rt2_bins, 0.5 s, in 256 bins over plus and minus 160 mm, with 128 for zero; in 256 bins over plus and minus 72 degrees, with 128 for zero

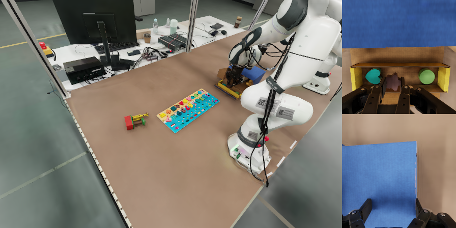R 366 -85 117, -1 23 -97, 4 -97 -23, 80. L 359 154 50, -1 0 -100, -100 -3 1, 30. Camera -58 1153 752, 48 -46 -75, -63 -77 8

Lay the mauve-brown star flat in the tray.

0 128 128 128 128 128 128 23 130 128 116 128 128 128 255
